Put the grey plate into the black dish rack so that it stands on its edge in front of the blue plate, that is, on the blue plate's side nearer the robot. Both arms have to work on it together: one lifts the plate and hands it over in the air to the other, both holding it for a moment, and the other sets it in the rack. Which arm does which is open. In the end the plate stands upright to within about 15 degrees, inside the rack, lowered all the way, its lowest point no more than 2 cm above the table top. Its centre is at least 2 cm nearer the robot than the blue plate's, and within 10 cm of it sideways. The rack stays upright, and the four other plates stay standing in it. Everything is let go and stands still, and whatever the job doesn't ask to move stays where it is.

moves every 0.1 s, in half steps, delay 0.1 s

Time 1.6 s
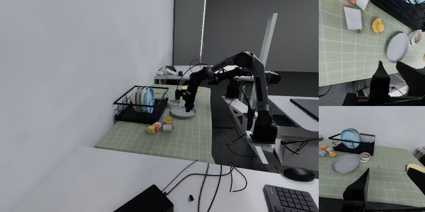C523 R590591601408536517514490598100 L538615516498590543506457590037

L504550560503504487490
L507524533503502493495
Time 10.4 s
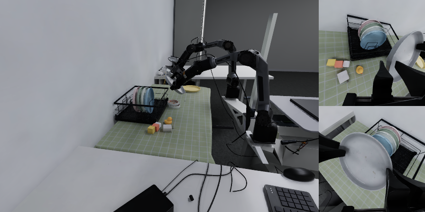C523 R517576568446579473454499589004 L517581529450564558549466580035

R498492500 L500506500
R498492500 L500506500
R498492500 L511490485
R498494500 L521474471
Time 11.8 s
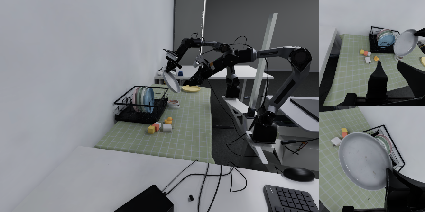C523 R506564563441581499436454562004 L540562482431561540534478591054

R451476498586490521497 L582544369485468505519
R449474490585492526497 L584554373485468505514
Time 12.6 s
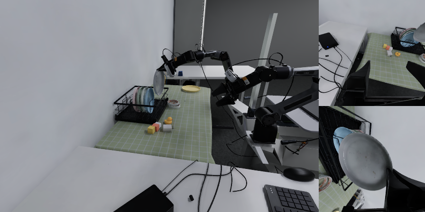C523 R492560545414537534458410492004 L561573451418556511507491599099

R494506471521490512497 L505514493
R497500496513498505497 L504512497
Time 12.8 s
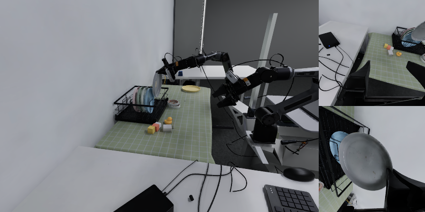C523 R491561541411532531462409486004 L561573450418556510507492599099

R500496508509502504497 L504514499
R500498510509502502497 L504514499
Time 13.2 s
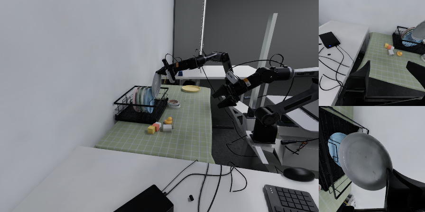C523 R491561541410531531463408485004 L561575450418557510506492600099

R500498508506502501497 L502504500
R500498508
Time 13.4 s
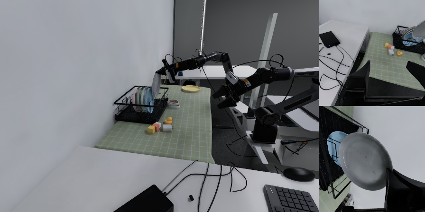C523 R491561541410530531463408484004 L561575450418557510506492600099

R501500506
R501500504
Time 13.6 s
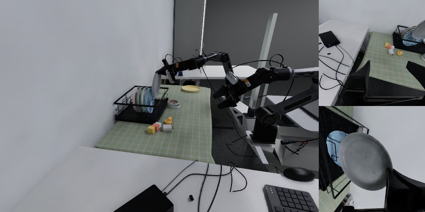C523 R491561541410530531463408483004 L562575450419557510506492600099

R501498504
R501498504
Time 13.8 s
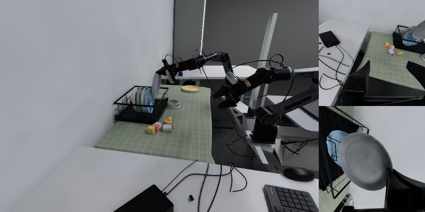C523 R491561541410530532463409482004 L562575450419557510506492599099

R501498504
R501498504
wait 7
R507510507497500505497
R515520513496502509497
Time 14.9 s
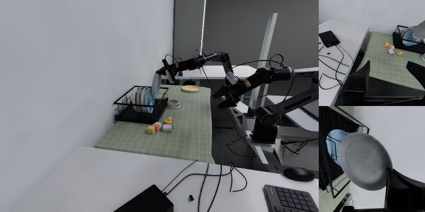C523 R491562542410530532463409482004 L562575450419557510506492599099

R516530509493500507497
R510532498495498507497
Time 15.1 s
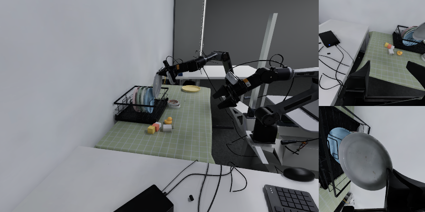C523 R493565544410529534464408483004 L562575450419557510506492599099

R506526491495498505497
R504522489496496503497
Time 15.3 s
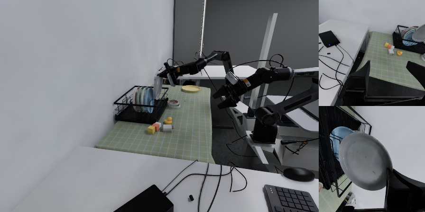C523 R494567545410528534465408484004 L562575450419557510506492599099

R507520486
R511520485
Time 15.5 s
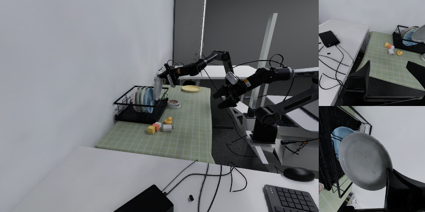C523 R494569545410528534466407484004 L562575450419557510506492599099

R509520484
R505518485
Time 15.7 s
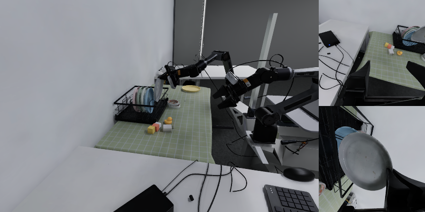C523 R495571545410528534465408484004 L562575450419557510506492599099

R499528486496496499497
R494540489495498497497
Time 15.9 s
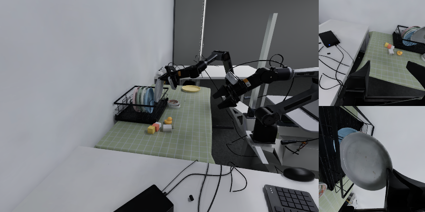C523 R495572545410528534466407484004 L562575450419557510506492599099

R487560488496498493497
R485578489496496491497
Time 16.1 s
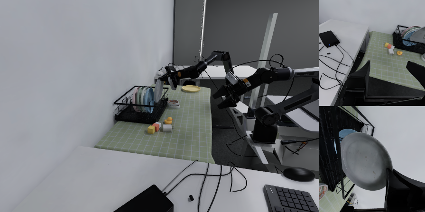C523 R495575544410529533465408485004 L562575450419557510506492599099

R482586491496496491497
R482586493496498491497
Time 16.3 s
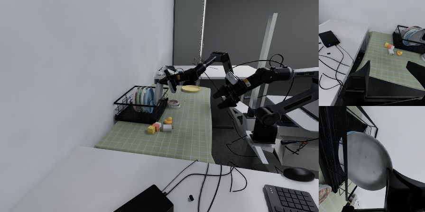C523 R493581544411532532462408486004 L562575450419557510506492599099

R485574497496498491497
R487562497496498493497
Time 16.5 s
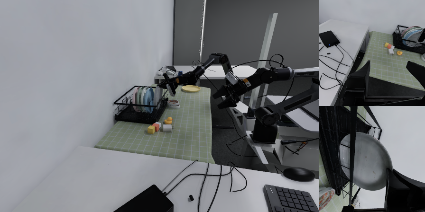C523 R492587544412534532460410486004 L562575450419557510506492599099

R491542496
R493530495
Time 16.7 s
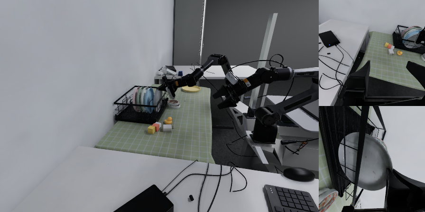C523 R492591544412536532458410486004 L562575450419557510506492599099

R494520493
R497514495
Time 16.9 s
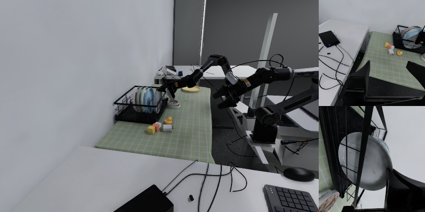C523 R492592544412536532459410486004 L562575450419557510506492599099

R497512495
R497510495
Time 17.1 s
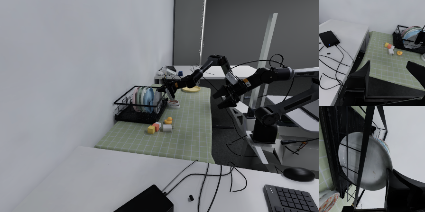C523 R492592544412536532459410486004 L562575450419557510506492599099

R497510495
R497510495
R497508495
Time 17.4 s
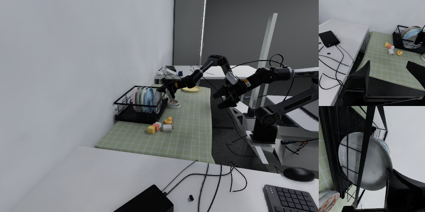C523 R492592544412536531458410487004 L562575450419557510506492599099

R497504496
hold
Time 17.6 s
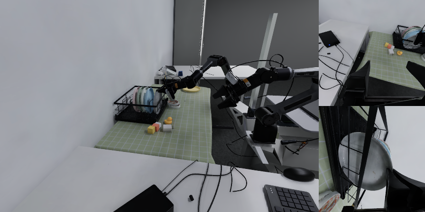C523 R491593544412536531458410487004 L562575450419557510506492599099

hold
hold
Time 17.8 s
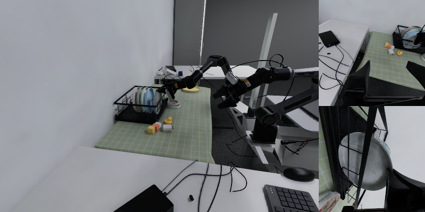C523 R491593543412536531459410487004 L562575450419557510506492599099

hold
R500502500500500498525
R500502500500500498525
R509498496502500498516
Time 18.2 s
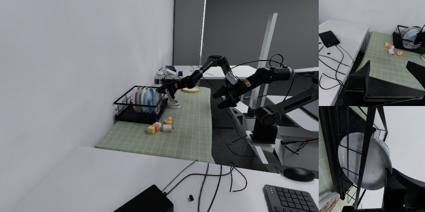C523 R491592543412536531459410487026 L562575450419557510506492599099

R520498496
R546486487
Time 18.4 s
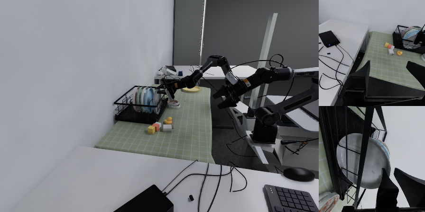C523 R491592543412536531459410487027 L562575450419557510506492599099

R569474480
R586458472500502498513
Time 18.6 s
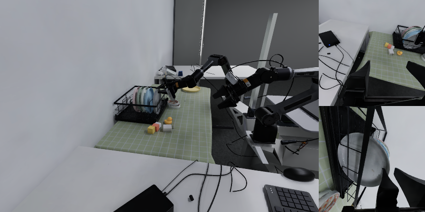C523 R494591543412536531459410486027 L562575450419557510506492599099

R592450473498504498513
R582454481498504498516
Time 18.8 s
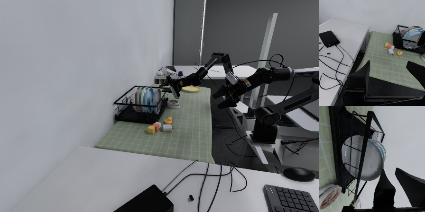C523 R500586539411535530459410485037 L562575450419557510506492599099

R567460490500504498510
R543480499501504496505
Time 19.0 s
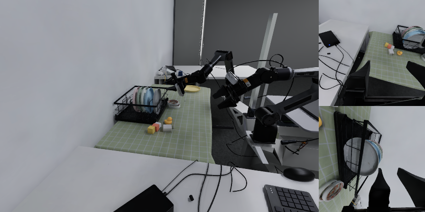C523 R507580536411534529461409486049 L562575450419557510506492599099

R526496507501504496500
R516508509503504495500
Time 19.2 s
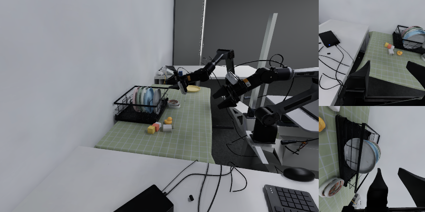C523 R509578535411534529461409487050 L562575450419557510506492599099

R512510510503504495500
R512510508501504496500
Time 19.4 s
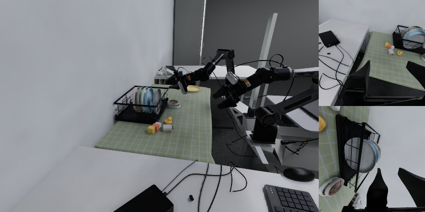C523 R509578536411534529460409486050 L562575450419557510506492599099

R512510508
R509506506
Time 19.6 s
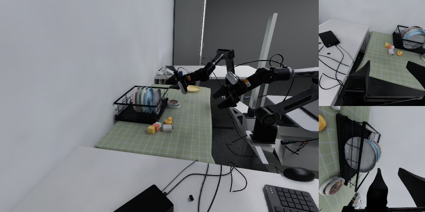C523 R509579536412535530459410487050 L562575450419557510506492599099

R507502503
R502500502
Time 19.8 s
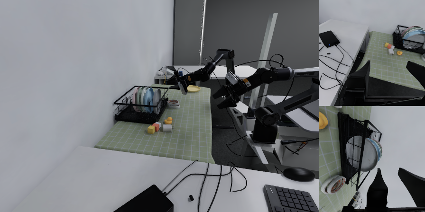C523 R510580537412536531459410487050 L562575450419557510506492599099

hold
hold
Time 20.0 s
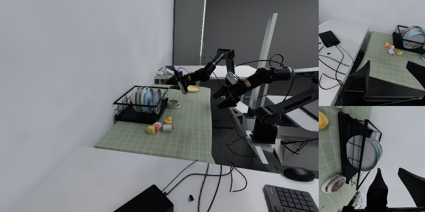C523 R510580537412536531459410487050 L562575450419557510506492599099

hold
hold
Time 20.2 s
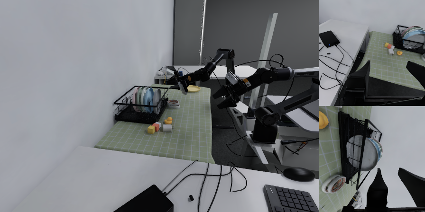C523 R510580537412536531459410487050 L562575450419557510506492599099

hold
hold
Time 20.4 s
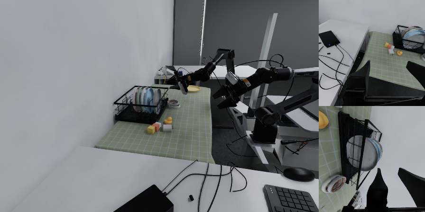C523 R510580537412536531459410487050 L562575450419557510506492599099

hold
hold
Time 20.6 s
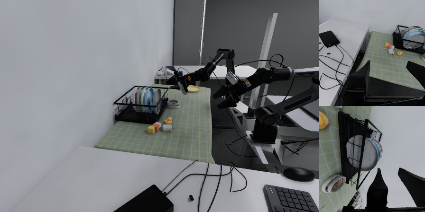C523 R510580537412536531459410487050 L562575450419557510506492599099

hold
hold
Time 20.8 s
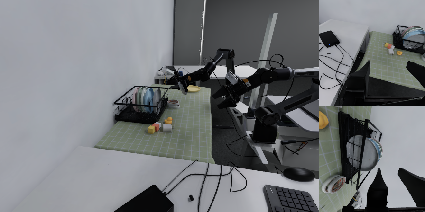C523 R510580537412536531459410487050 L562575450419557510506492599099

hold
hold
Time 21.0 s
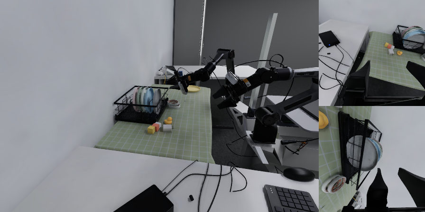C523 R510580537412536531459410487050 L562575450419557510506492599099

done
